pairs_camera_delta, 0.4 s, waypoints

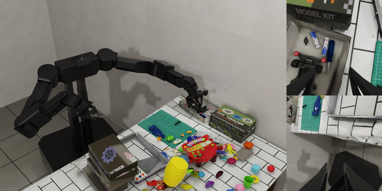R -263 118 1721, 65 51 56, -48 85 -22, 29. L 347 71 1931, 39 88 25, -59 45 -67, 59. Base. Camera 1225, 0 -83 -56

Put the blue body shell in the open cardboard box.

R: position x=+0 y=+0 z=+0 grip=+1 | L: position x=-151 y=+16 z=-29 rotation rx=+5.9 ry=-1.0 rz=+7.9 grip=+1
